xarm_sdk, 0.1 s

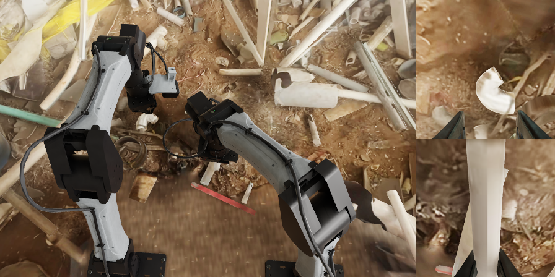R 292 6 63, 0 -1 -100, -10 -99 1, 15. L 428 214 107, 6 -6 -100, -96 -27 -4, 44. Camera 49 17 801, 38 3 -93, 6 -100 -1
right.set_servo_cartesian([292.1, 6.3, 62.7, 179.4, -0.1, -5.8])
right.set_gripper_position(134)
left.set_servo_cartesian([427.7, 213.7, 107.4, -177.8, -4.2, -74.2])
left.set_gripper_position(378)

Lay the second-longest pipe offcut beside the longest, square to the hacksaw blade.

right.set_servo_cartesian([274.4, -1.6, 73.9, 180.8, -0.4, -13.2])
right.set_gripper_position(0)
left.set_servo_cartesian([438.9, 178.5, 105.5, -177.2, -4.4, -72.8])
left.set_gripper_position(371)
